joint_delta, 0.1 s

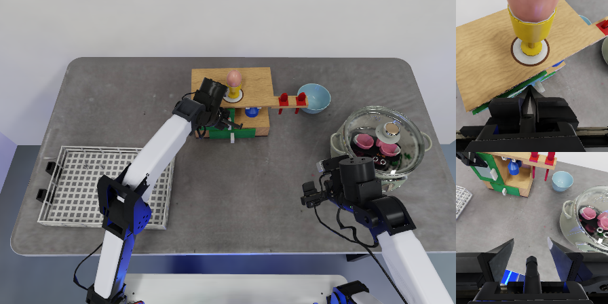R joints 15 60 61 -53 -1 -1, 274 -232 203, 55 15 -82, 27 -96 0, 69. L joints -30 129 126 -50 -2 -2, 507 21 152, 50 -26 -82, -45 -89 0, 0. Camera -4 8 915, 46 -1 -89, 0 -100 1

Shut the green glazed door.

R500500500500500500501 L500497492507498500500
